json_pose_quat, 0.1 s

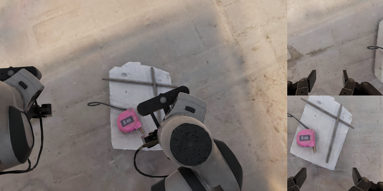R 402 -46 243, 15 0 -99, 22 -97 3, 89. L 500 306 218, 1 -1 -100, -10 -99 1, 56. Camera 351 31 1180, 16 -3 -99, -17 -99 0
{"right": {"position": [0.402, -0.046, 0.243], "rotation": [0.007, 0.991, 0.113, 0.076], "gripper": 0.089}, "left": {"position": [0.500, 0.306, 0.218], "rotation": [0.004, 0.999, -0.050, 0.007], "gripper": 0.056}}

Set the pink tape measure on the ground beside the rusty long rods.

{"right": {"position": [0.419, 0.004, 0.215], "rotation": [0.002, 0.992, 0.118, 0.038]}, "left": {"position": [0.503, 0.307, 0.221], "rotation": [0.000, 0.998, -0.058, -0.001], "gripper": 0.055}}
